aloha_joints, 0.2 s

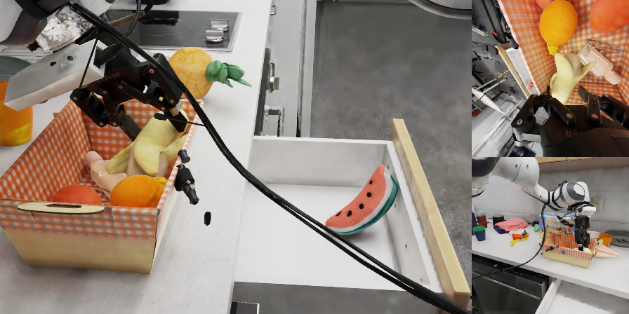R joints 11 51 -29 -67 -3 94 74, 642 -187 268, -40 -34 -85, 91 0 -42, 69. Camera 299 403 607, 32 -81 -49, -93 -37 0
[0.187, 0.882, -0.501, -1.171, -0.057, 1.636, 1.295, 0.78]

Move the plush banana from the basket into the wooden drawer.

[0.187, 0.882, -0.501, -1.171, -0.057, 1.636, 1.295, 0.32]
